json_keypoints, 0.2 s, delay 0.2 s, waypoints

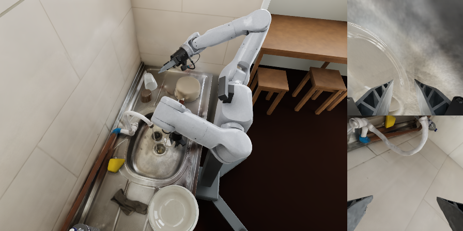R 367 -158 344, 62 76 -20, -42 53 74, 82. L 270 47 -68, 16 18 -97, -78 63 -1, 27. Camera 156 585 1024, 12 -57 -81, -98 -19 0
{"right": {"points": [292.8, -249.6, 368.1, 388.0, -185.3, 306.5, 345.3, -131.0, 381.5]}, "left": {"points": [250.6, 24.8, 48.3, 251.8, 61.6, -68.4, 288.8, 31.8, -67.7]}}

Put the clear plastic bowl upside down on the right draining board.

{"right": {"points": [292.9, -249.4, 368.5, 388.2, -185.2, 306.7, 345.3, -130.7, 382.0]}, "left": {"points": [251.3, 24.6, 48.2, 263.3, 51.9, -68.4, 278.9, 39.4, -68.0]}}
